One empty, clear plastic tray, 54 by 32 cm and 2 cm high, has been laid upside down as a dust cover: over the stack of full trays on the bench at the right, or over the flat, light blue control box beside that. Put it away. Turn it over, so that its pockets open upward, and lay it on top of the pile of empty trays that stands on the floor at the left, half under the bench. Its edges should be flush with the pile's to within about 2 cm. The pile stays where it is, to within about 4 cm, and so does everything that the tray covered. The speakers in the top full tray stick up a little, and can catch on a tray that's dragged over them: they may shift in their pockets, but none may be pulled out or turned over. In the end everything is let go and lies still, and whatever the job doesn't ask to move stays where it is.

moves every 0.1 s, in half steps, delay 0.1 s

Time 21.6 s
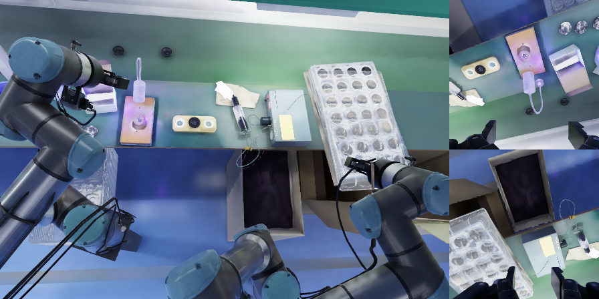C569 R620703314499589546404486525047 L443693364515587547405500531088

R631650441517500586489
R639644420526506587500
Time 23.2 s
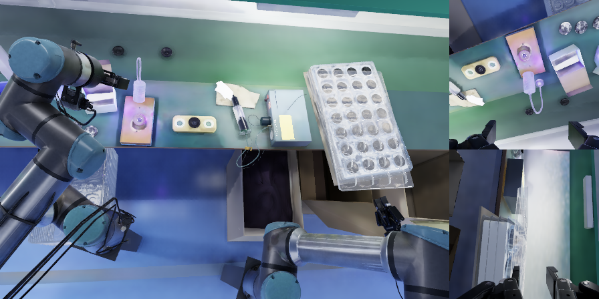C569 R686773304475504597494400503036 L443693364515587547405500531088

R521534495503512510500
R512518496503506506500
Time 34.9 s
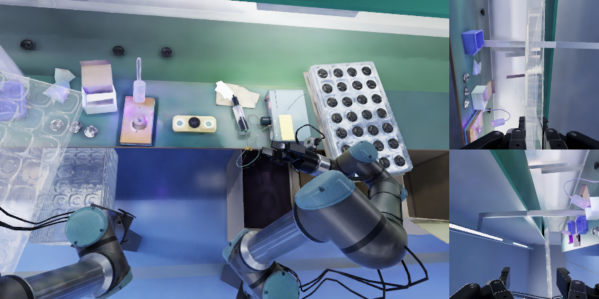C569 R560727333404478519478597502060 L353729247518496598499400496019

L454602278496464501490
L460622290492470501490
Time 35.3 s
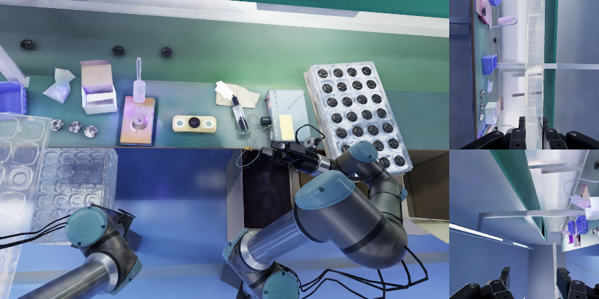C569 R560727333404478519478597502060 L347741221503498600500400498019

L477682340482488499490
L486702373480494499490
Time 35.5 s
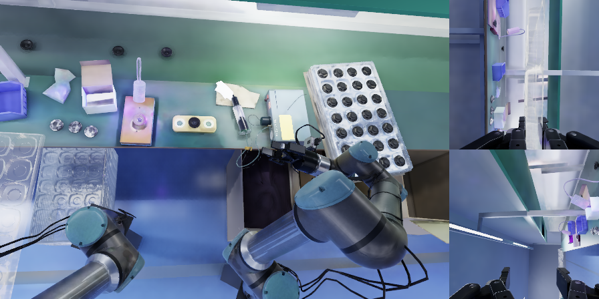C569 R560727333404478519478597502060 L345750210498501600500400501019

L493720400478498499490
L500732435478500499490
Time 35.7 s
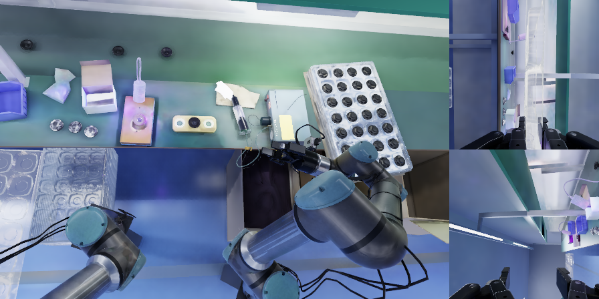C569 R560727333404478519478597502060 L344761202496505600500400505019

L506738461480500499490
L513742492482498499490
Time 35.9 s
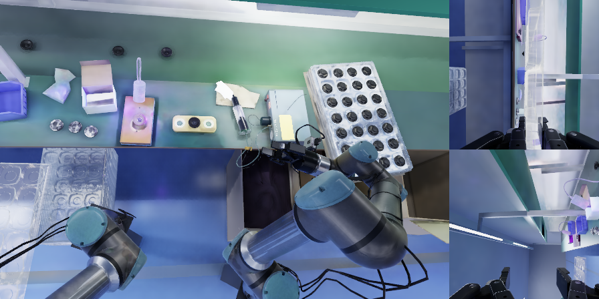C569 R560727333404478519478597502060 L343775197496510599500400510019

L521742515484496498490
L525738543488496498490
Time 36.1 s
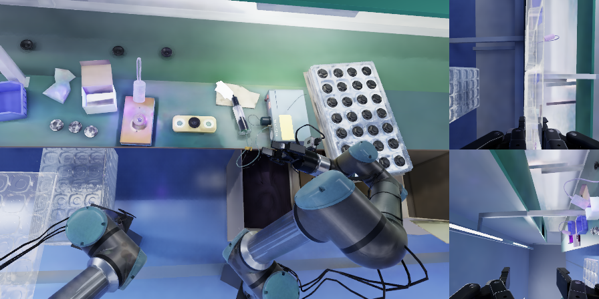C569 R560727333404478519478597502060 L344789196496514599500401514019

L530734562492494499490
L531726582496494499490
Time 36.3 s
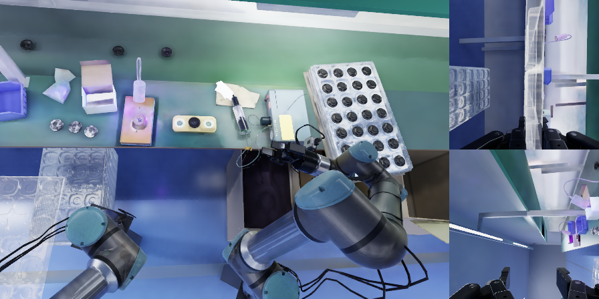C569 R560727333404478519478597502060 L345804198495517598499401517019

L532720600
L534712616502496500490
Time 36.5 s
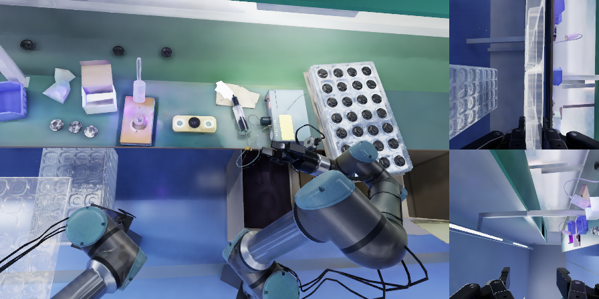C569 R560727333404478519478597502060 L347817203494518598499402518019

L536704628
L538696640506500499490
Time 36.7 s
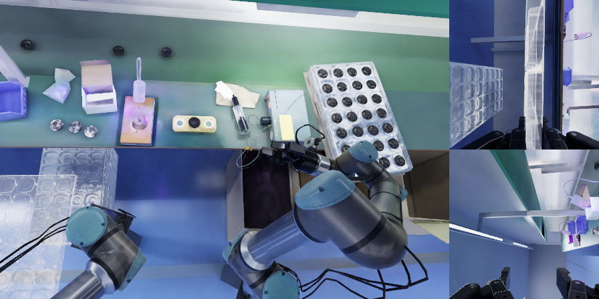C569 R560727333404478519478597502060 L348830209493518598499402518019

L539690648508500501490
L539678648510502500490
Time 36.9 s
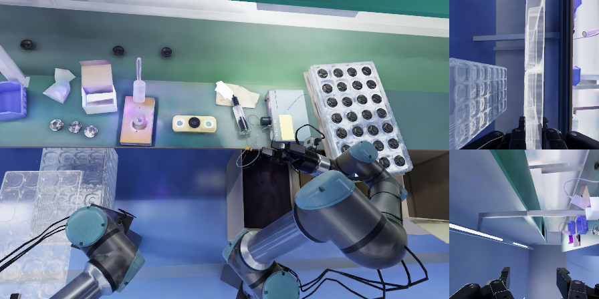C569 R560727333404478519478597502060 L350842217493517598499402517019

L539666648510502500490
L534642632510504500490
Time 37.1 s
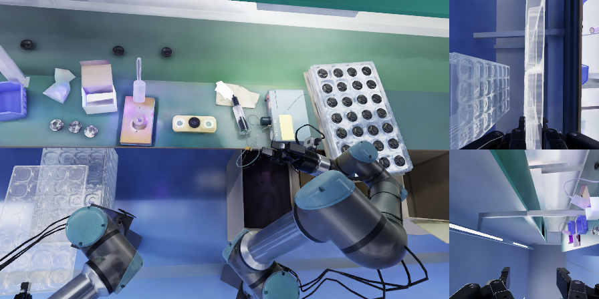C569 R560727333404478519478597502060 L352853226493515599499401515019

L532622616510504500490
L526592591508502499490
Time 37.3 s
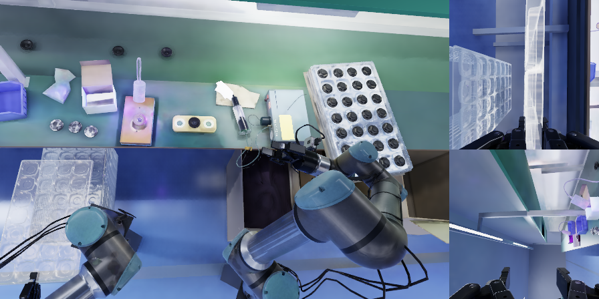C569 R560727333404478519478597502060 L354862234494513599499401513019

L521568568506502499490
L513544545
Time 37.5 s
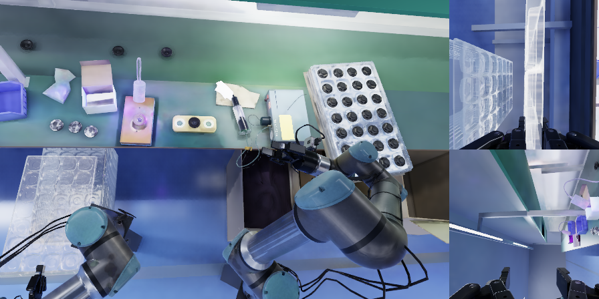C569 R560727333404478519478597502060 L356868240495512599500401512019

L508526527
L506514515
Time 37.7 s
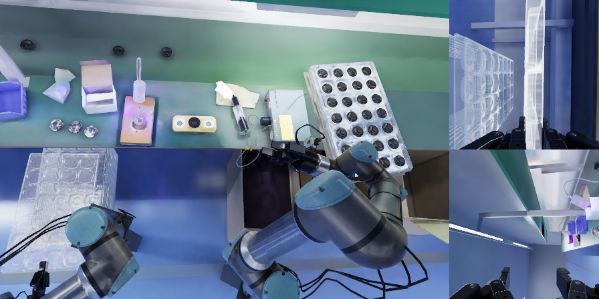C569 R560727333404478519478597502060 L357871243495511599499401511019

L505508507
L505504503
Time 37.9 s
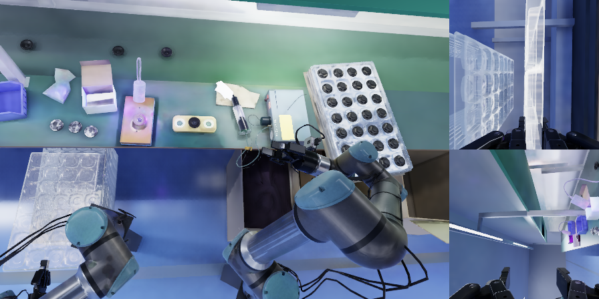C569 R560727333404478519478597502060 L357872244495511599499401511019

L502504502
hold
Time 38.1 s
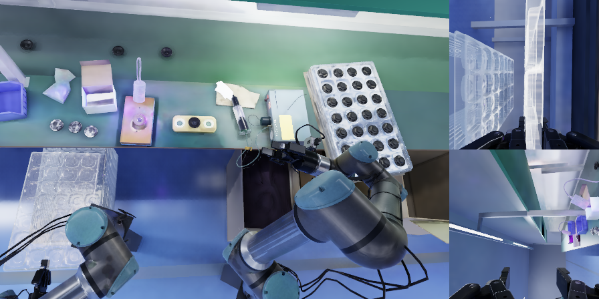C569 R560727333404478519478597502060 L357872245495511599499401510019

hold
hold
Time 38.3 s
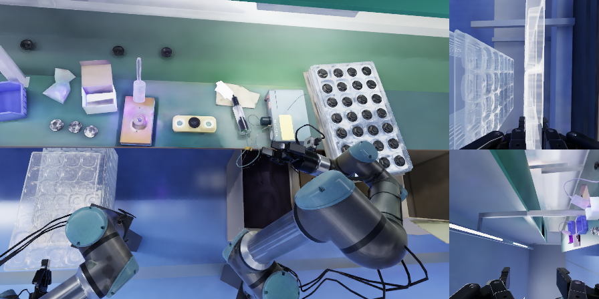C569 R560727333404478519478597502060 L357873245495510599499401510019

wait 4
L500506510
L501514522
L502534552
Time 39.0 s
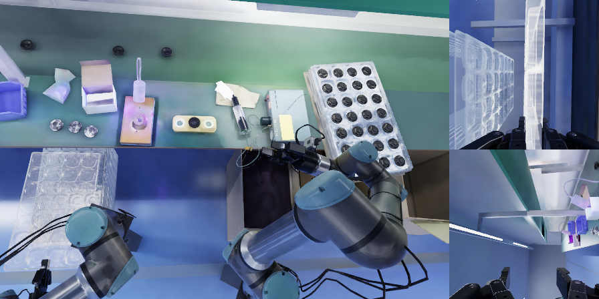C569 R560727333404478519478597502060 L357873245495510599499401510019

L504552580502500500490
L504568603504500499490
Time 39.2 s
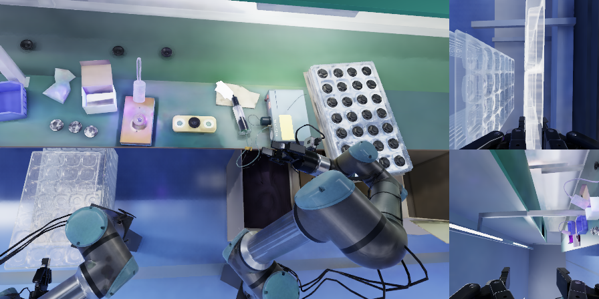C569 R560727333404478519478597502060 L357874247495510599499401510019

L504580617
L504590621506500501490
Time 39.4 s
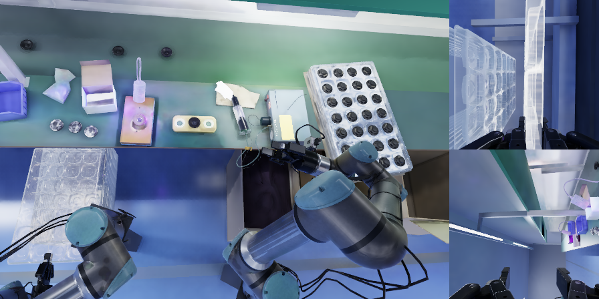C569 R560727333404478519478597502060 L357878253495510599499400510019

L505596623508500501490
L505602613508500501490
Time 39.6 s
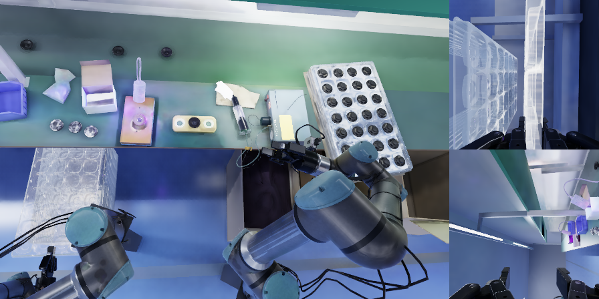C569 R560727333404478519478597502060 L357884260495509599499400509019

L503606601506500501490
L503596574
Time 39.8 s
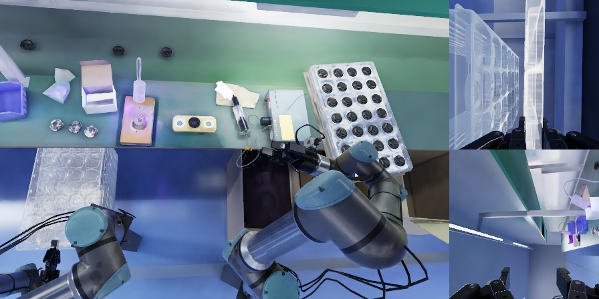C569 R560727333404478519478597502060 L357890267495507600499400507019

L504582552
L503562532
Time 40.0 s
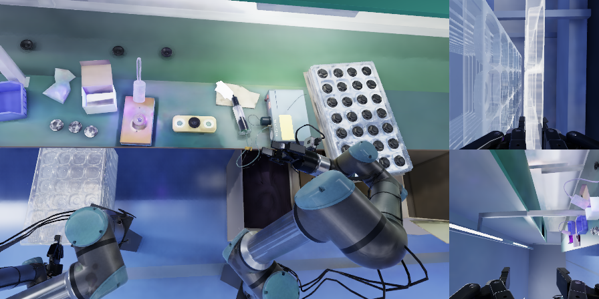C569 R560727333404478519478597502060 L357896272495506600500400506019

L503544518
L502528510500500500514
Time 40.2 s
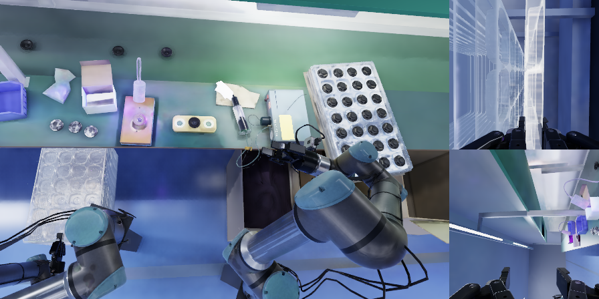C569 R560727333404478519478597502060 L357900274495506600500400506019

L501516504500500500514
L500510502500500500514
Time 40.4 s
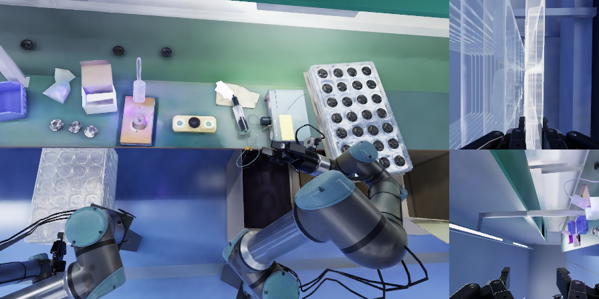C569 R560727333404478519478597502060 L358902275495506600500400506019

L500506500500500500514
L500504490500500500508
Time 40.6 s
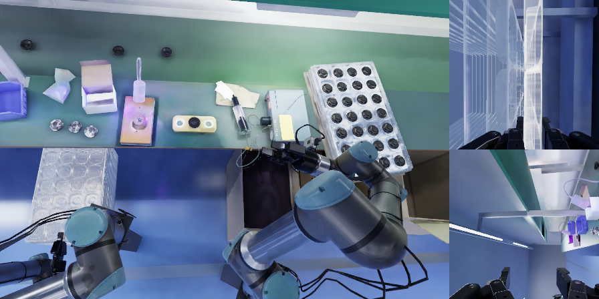C569 R560727333404478519478597502060 L358902275495506600500400506028

L503502477
L504500449
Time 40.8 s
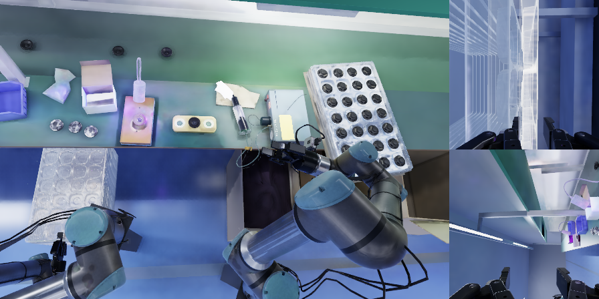C569 R560727333404478519478597502060 L357903275495506600500400506033

L506496422
L505484402500500500528
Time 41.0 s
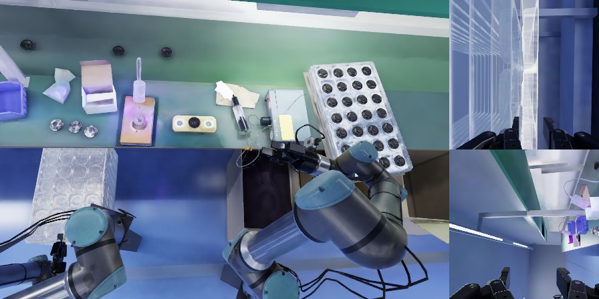C569 R560727333404478519478597502060 L358903273495506600499400506032

L503472388500500500528
L503450388496500501528
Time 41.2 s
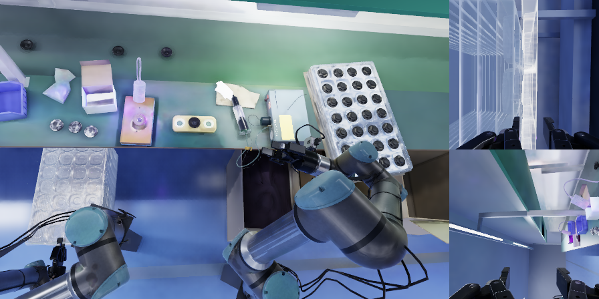C569 R560727333404478519478597502060 L358902267495506600499400505032

L504434392490500500528
L504418406486500500514
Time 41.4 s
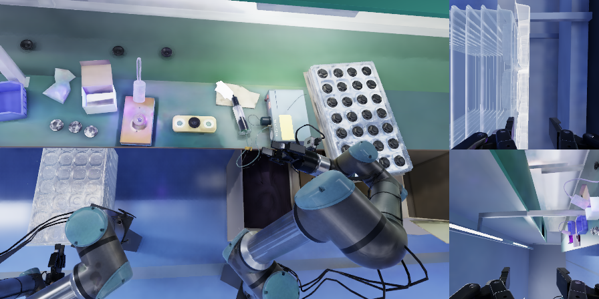C569 R560727333404478519478597502060 L358900260495506600499400506053

L506408420486500500500
L505418441486500500500
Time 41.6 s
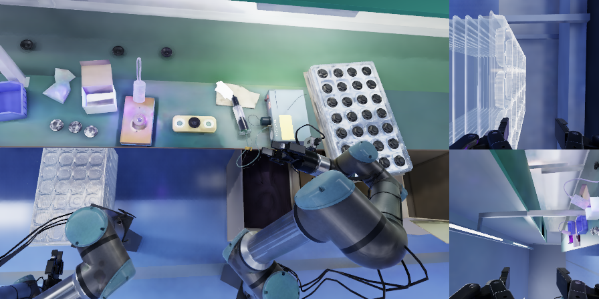C569 R560727333404478519478597502060 L359895255495508600499400508060

L504430457490498500500
L502450473492498499500
